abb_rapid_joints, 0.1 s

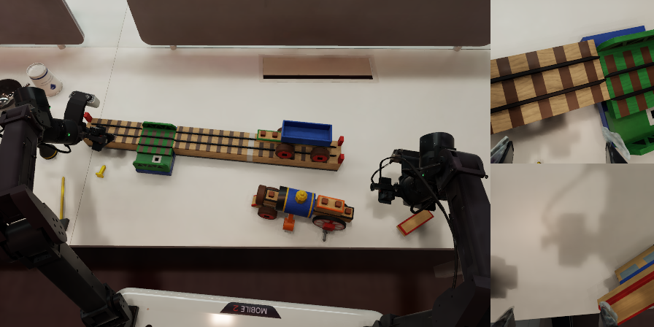R joints -7 92 76 -66 -4 -3, 314 -332 114, 11 5 -99, -7 -100 -6, 51. L joints 27 110 95 -54 30 37, 434 428 120, 46 -31 -83, -30 -94 18, 63. Camera 15 5 878, 43 4 -90, 8 -100 0
T_ROB_R: MoveAbsJ [-7.1,91.9,75.9,-65.9,-4.3,-3.1], vmax, fine, tool0;
T_ROB_R: g_MoveTo 51.4;
T_ROB_L: MoveAbsJ [27.3,109.8,94.6,-53.9,29.8,37.2], vmax, fine, tool0;
T_ROB_L: g_MoveTo 62.7;

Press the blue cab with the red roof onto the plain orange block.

T_ROB_R: MoveAbsJ [-9.0,92.4,74.8,-64.3,-2.5,2.9], vmax, fine, tool0;
T_ROB_R: g_MoveTo 52.0;
T_ROB_L: MoveAbsJ [29.6,111.0,95.2,-50.6,26.3,32.1], vmax, fine, tool0;
T_ROB_L: g_MoveTo 63.6;
